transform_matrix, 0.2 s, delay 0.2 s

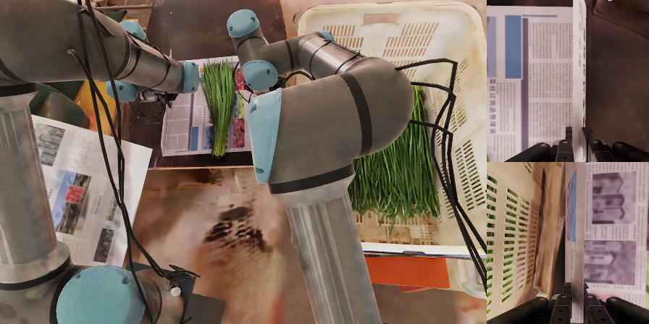R 666 153 53, 4 -17 -98, -24 96 -18, 11. L 586 483 48, 0 1 -100, -25 97 1, 14. Camera 51 -7 962, 37 19 -91, 23 -97 -11
right matrix: -0.970 -0.238 0.043 0.666 -0.242 0.955 -0.172 0.153 -0.001 -0.177 -0.984 0.053; gripper: 0.011
left matrix: -0.969 -0.246 -0.001 0.586 -0.246 0.969 0.006 0.483 0.000 0.006 -1.000 0.048; gripper: 0.014

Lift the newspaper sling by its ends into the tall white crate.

right matrix: -0.971 -0.238 0.033 0.665 -0.241 0.962 -0.132 0.161 0.000 -0.136 -0.991 0.069; gripper: 0.000
left matrix: -0.969 -0.246 0.000 0.584 -0.246 0.969 -0.001 0.478 0.000 -0.001 -1.000 0.071; gripper: 0.000
